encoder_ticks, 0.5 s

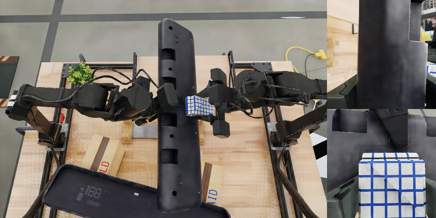R joints 6 76 87 -44 8 -3, -5 -78 356, 9 84 -53, 99 -2 13, 54. L joints -8 97 104 -43 -25 -94, 4 -14 352, 32 -79 -51, -1 -55 84, 54. Camera -305 13 1015, 41 0 -91, 0 -100 0
2113,2909,3033,1544,2142,2009,54,1954,3152,3234,1560,1761,975,54

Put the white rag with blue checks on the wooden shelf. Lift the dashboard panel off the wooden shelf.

2097,2922,3054,1529,2156,1994,40,1956,3144,3224,1575,1770,969,40
